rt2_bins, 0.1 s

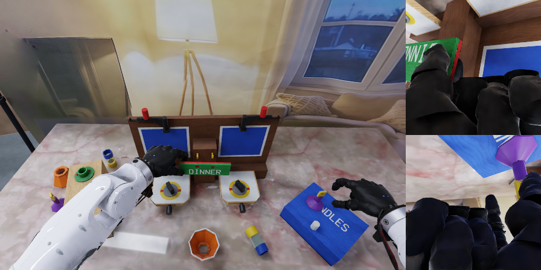R 440 -400 133, 30 67 -68, -92 39 -3, 30, tips -17 -129 180, -14 -172 183, -18 -134 104, -4 -136 98, 14 -135 95. L 499 59 172, 3 -86 -52, 100 2 3, 6, tips 20 145 188, 16 163 177, 1 131 108, 14 131 99, 30 132 94. Camera 84 -9 723, 71 2 -70, 3 -100 0

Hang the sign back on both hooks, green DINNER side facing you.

0 128 128 126 129 129 125 167 128 128 128 128 128 128 128 128 128 128 128 128 128 128 128 130 128 128 127 130 130 255 128 128 128 128 128 128 128 128 128 128 128 128 128 128 128
